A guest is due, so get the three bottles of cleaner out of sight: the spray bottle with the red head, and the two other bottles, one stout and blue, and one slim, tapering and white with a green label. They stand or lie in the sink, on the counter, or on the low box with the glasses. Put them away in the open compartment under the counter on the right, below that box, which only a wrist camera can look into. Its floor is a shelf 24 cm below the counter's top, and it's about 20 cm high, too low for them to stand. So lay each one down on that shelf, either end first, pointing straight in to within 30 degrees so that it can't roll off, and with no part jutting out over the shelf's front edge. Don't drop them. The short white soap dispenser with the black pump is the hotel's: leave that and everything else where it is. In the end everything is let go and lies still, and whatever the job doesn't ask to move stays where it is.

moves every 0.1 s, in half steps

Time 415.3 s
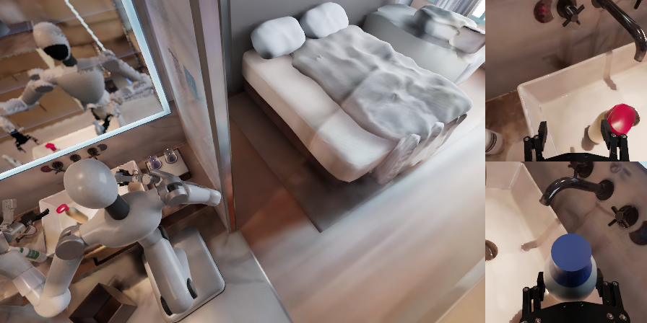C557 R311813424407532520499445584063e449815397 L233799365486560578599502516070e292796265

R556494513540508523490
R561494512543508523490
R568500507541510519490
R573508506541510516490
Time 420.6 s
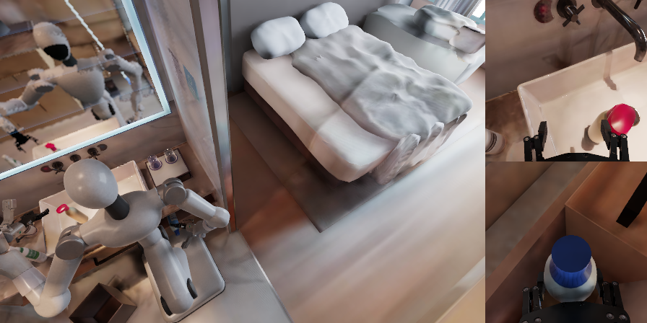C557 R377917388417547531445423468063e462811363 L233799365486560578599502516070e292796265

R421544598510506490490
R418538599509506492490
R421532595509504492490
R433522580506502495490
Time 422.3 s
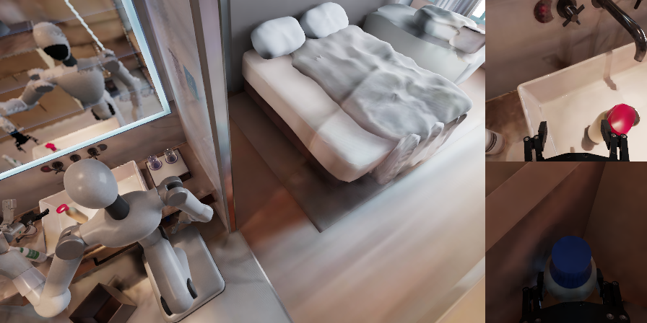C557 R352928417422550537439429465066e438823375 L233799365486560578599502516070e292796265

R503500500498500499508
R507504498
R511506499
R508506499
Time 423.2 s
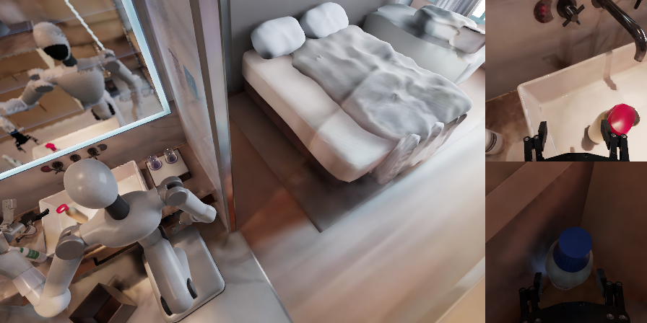C557 R356925413421549537440429464070e444821373 L233799365486560578599502516070e292796265

R584490418
R598484406
R596492412
R588502426
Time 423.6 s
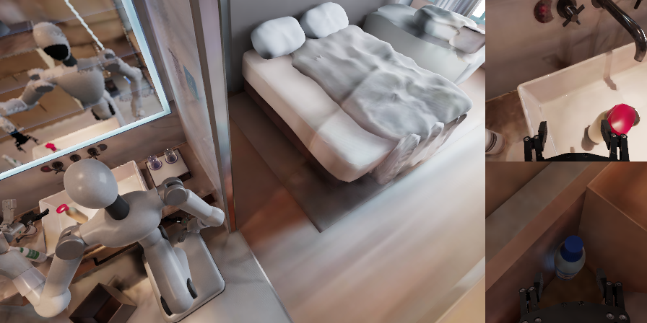C557 R371921398421549536440429464070e456816366 L233799365486560578599502516070e292796265

R564506454
R547510468
R525508487
R515506494
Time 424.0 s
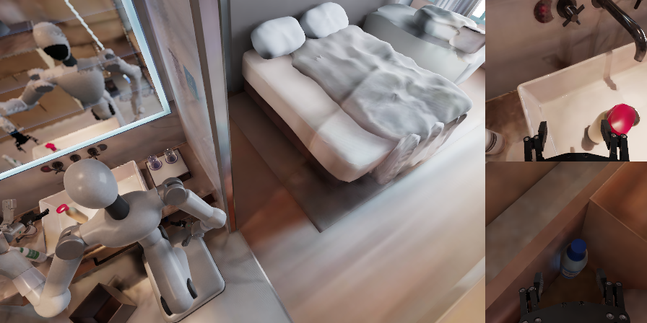C557 R378922393421550536439429464070e458814363 L233799365486560578599502516070e292796265

R508502499
R508502499
R508502499
R508504499
R508502499
R510502500
R507502501
R509504502
R508504499
R508504499
R507502501
R507502501
R507502501 L496508492
R507502501 L492518484
R507502501 L492540468501502498500
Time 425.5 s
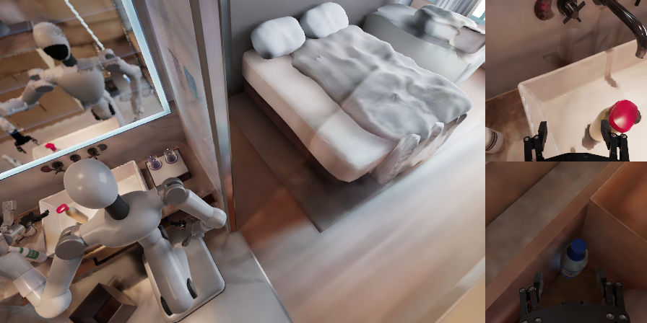C557 R378922392421550536439429464070e458814363 L233801363487560579599502515070e294796264

R507502501 L495556458e543494470
R507502501 L517582462503504500500e561498467
R507504501 L542596472503510500500
R507504501 L568594497505512496500
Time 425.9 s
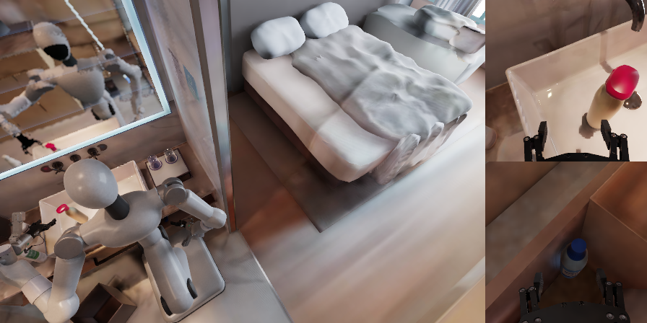C557 R378922393421550536439429464070e458814363 L237817357491557581599503510070e305797259

R506504499 L575582518506512495500
R506502499 L571564530508510496500
R506502499 L559550528507508498500
R506502499 L541532522504506498500e520502498
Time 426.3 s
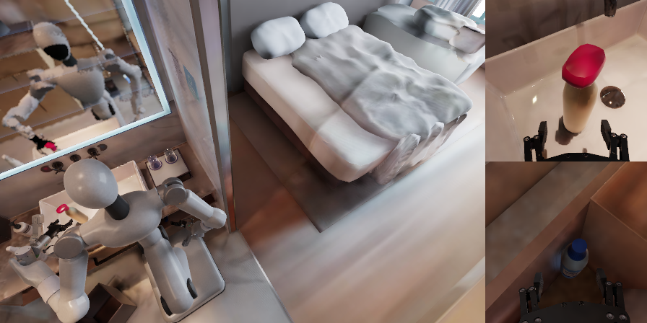C557 R378922393421550536439429464070e458814363 L250828362497554584600501503070e314800260

R506502499 L526520515e508498496
R506502499 L514510508
R503502500 L505504504
R503502500
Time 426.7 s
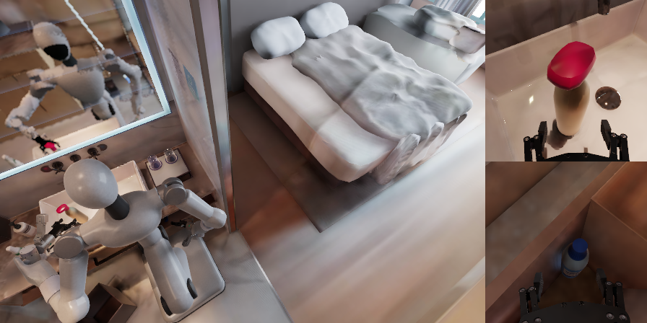C557 R379922393421550536439429464070e458814363 L252830364498553585600500502070e315800259

hold
L500506510500502503500
L498512522498504506500
L497518536497506508500
L496522548497506508500
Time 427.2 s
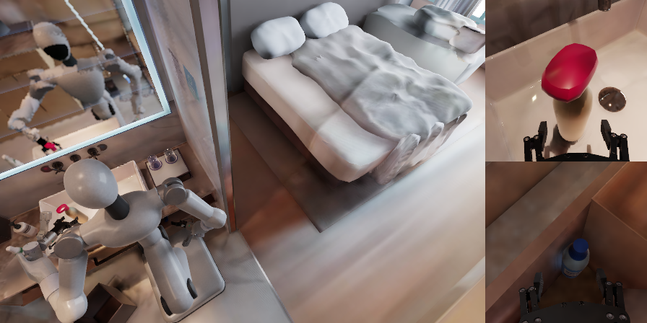C557 R379923393421550536439430464070e458814363 L251833369498555584600504500070e312801261

L499522547
L501518544
L501514531
L500510520
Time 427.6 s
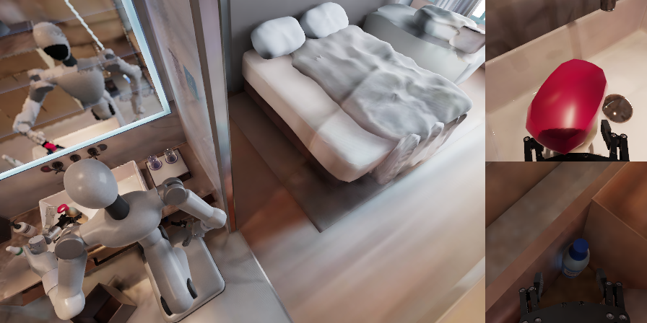C557 R379923393421550536439430464070e458814363 L252837376498555584600505499070e307803264

L498506509500500500460
L499502504500500500460
L499500502500500500460
L500500500500500500460
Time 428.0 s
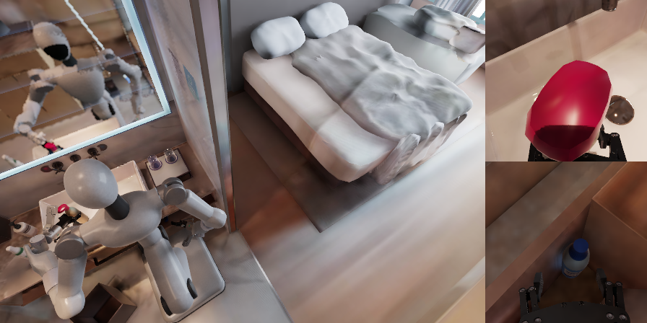C557 R379923393421550536439430464070e458814363 L251837377498555584600505499055e307804265

L500500500500500500460
L500500500500500500460
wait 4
R499482494495502506500 L500494500
R501464488489502511500 L500490500
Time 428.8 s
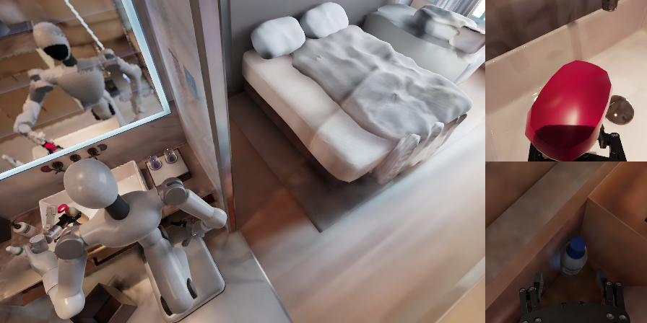C557 R379920392420549535440427467070e460812363 L251837377498555584600505499055e307804265

R512436479481500518500 L500480500
R522416472473502525500 L499472502
R530400468466502527500 L499462502
R529390466464502527500 L499458502
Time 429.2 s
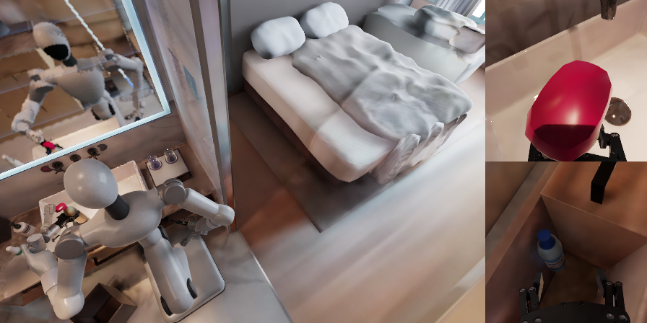C557 R382902387413540528455412486070e472802363 L251832377498555583600505499055e306803265

R524380478462504529500 L502450504503502500490
R518378486462504529500 L506444505502502497490
R508378503462504529500 L516444512506502492490
R499380514462504529500 L525446517508504486490
